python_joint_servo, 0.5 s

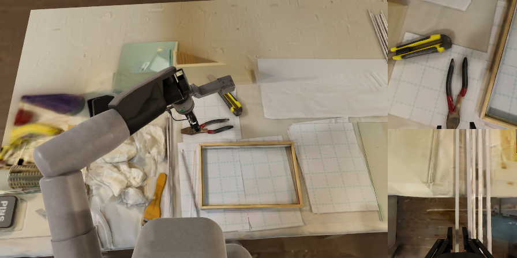R joints 33 115 -104 -48 93 -7 66, 71 -783 11, 42 -1 -91, -1 -100 0, 14. L joints -116 9 118 -71 -80 57 -41, 499 -27 84, 11 -19 -98, -96 -29 -5, 48. Camera 8 -13 1038, 44 -1 -90, -5 -100 -1
right.servo_j([0.570, 2.013, -1.813, -0.844, 1.619, -0.123, 1.145])
right.gripper.move(0.014)
left.servo_j([-2.024, 0.155, 2.064, -1.235, -1.394, 0.999, -0.712])
left.gripper.move(0.048)

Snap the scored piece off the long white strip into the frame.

right.servo_j([0.559, 2.008, -1.803, -0.844, 1.621, -0.124, 1.145])
right.gripper.move(0.011)
